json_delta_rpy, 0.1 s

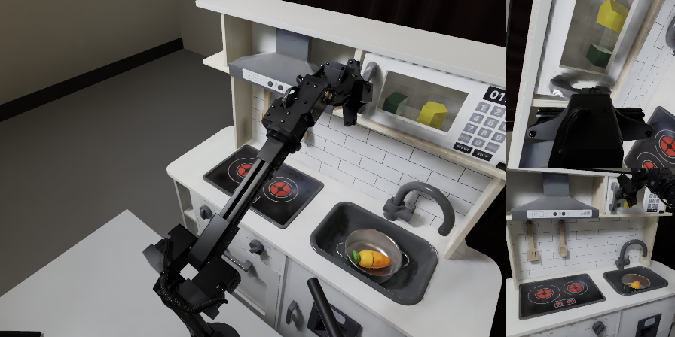R 368 -36 332, 90 -11 -41, -42 -30 -85, 0. Camera -112 -168 592, 59 44 -67, 59 -81 0

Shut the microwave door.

{"arm": {"position": {"x": -0.9, "y": -1.1, "z": 0.1}, "rotation": {"roll": 0.1, "pitch": 0.2, "yaw": -0.4}}}
